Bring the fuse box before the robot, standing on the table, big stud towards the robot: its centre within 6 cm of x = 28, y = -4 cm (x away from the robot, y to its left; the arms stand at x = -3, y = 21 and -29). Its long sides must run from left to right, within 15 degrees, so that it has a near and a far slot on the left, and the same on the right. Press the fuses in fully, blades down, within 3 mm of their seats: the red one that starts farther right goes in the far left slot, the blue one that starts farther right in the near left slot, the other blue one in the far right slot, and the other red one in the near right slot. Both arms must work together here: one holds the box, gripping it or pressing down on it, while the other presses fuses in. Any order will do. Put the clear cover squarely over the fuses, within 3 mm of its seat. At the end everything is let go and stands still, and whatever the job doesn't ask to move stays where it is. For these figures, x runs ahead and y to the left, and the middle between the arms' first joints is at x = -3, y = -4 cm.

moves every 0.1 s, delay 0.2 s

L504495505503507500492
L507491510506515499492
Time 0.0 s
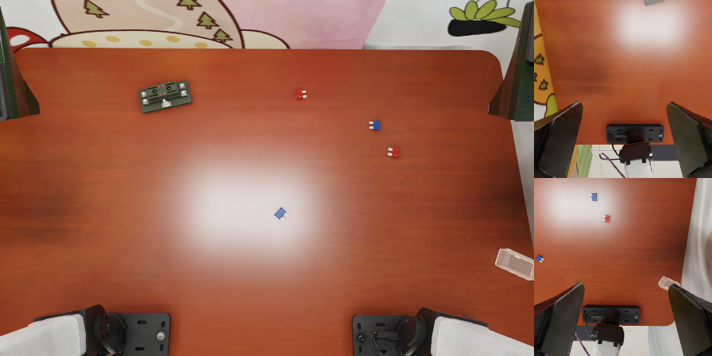C576 R574591297500588547600501500087 L426591297500589545600500499087

L513498519509521499490
L518505527512525498494
L521516532513527497500
L523521533514528496500
L524520533516528496500
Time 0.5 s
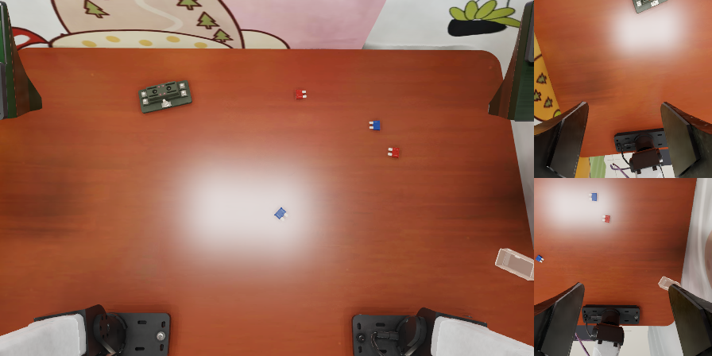C576 R574591297500588547600501500087 L429595302511587547598499481074

L525518533518528495500
L521510527517523496500
L522510527517523495500
L523512528517524495500
L520510523515520495500
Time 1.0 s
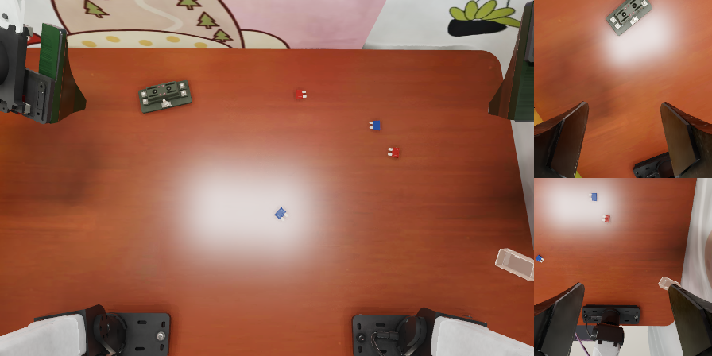C576 R574591297500588547600501500087 L435608311528582550590496456074

L521514524514522494500
L523518527513523493500
L520517523510520494500
L520522523509521493500
L521523524511523492500
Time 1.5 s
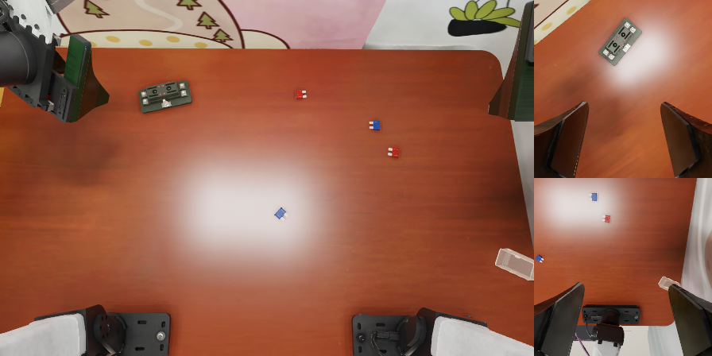C576 R574591297500588547600501500087 L440617318544574550577497437074

L519519520510520493500
L520524520509521492500
L521524521510523491500
L518518517508519491500
L519520517508521490500
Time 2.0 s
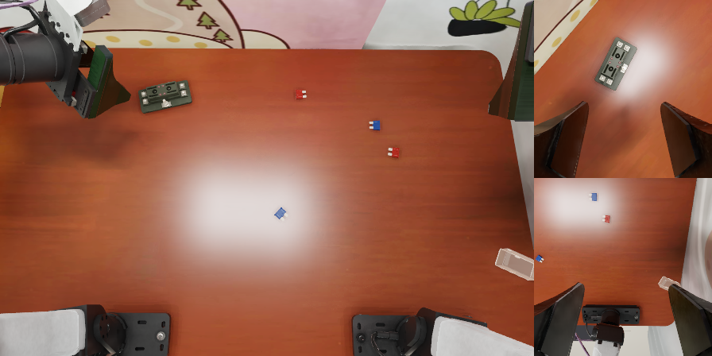C576 R574591297500588547600501500087 L445627325559568544562497421074

L520518518509523489500
L519519519509524489500
L517518516509523489500
L515510508508521489500
L513506503506520488500
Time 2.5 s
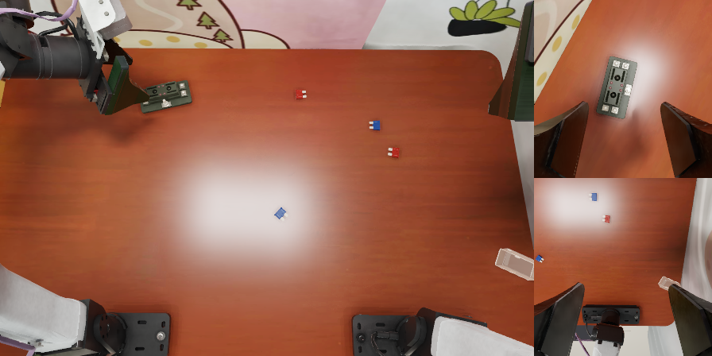C576 R574591297500588547600501500087 L449640332573560531541497409074

L512503499504515490500
L509502496502509492500
L508500493500505493500
L507500494499503493500
L506504493498502494500
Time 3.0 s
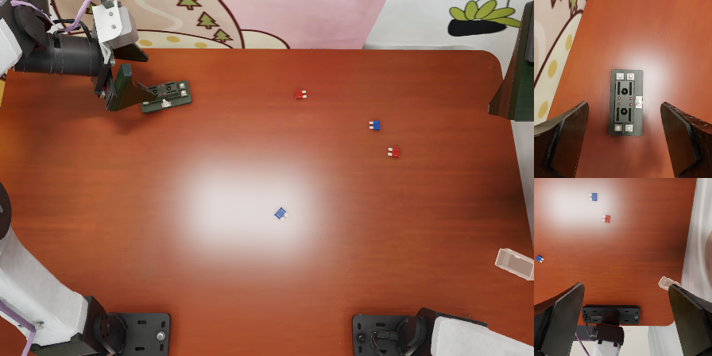C576 R574591297500588547600501500087 L451644334580555523526502404074

L506508493497502494500
L505511493497502494500
L505512494497502494500
L505512494497501494500
L505510495498501494500
